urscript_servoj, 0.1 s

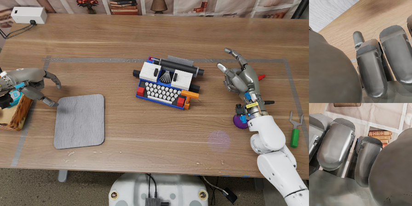R joints -56 -34 -19 -84 38 19 0, 624 -195 180, 45 89 7, -84 39 38, 95, tips -78 -111 229, -76 -226 228, -30 -138 134, -6 -138 134, 8 -149 123. L joints 48 61 11 -86 17 -14 -36, 539 373 94, -17 -22 -96, 97 16 -21, 68, tips -74 126 222, -75 209 223, -35 150 122, -17 156 123, 5 158 114. Camera 182 13 778, 44 1 -90, 1 -100 -1
servoj([-0.9852, -0.5959, -0.3248, -1.4717, 0.6633, 0.3286, -0.0020]) # right
rq_move(0) # right
set_thumb([-0.078, -0.111, 0.229]) # right
set_index([-0.076, -0.226, 0.228]) # right
set_middle([-0.030, -0.138, 0.134]) # right
set_ring([-0.006, -0.138, 0.134]) # right
set_little([0.008, -0.149, 0.123]) # right
servoj([0.8349, 1.0610, 0.1987, -1.4934, 0.2983, -0.2496, -0.6274]) # left
rq_move(71) # left
set_thumb([-0.074, 0.126, 0.222]) # left
set_index([-0.075, 0.209, 0.223]) # left
set_middle([-0.035, 0.150, 0.122]) # left
set_ring([-0.017, 0.156, 0.123]) # left
set_little([0.005, 0.158, 0.114]) # left

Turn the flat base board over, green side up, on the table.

servoj([0.7976, 1.0294, 0.2370, -1.4601, 0.2965, -0.3008, -0.6374]) # left
rq_move(63) # left
set_thumb([-0.074, 0.127, 0.223]) # left
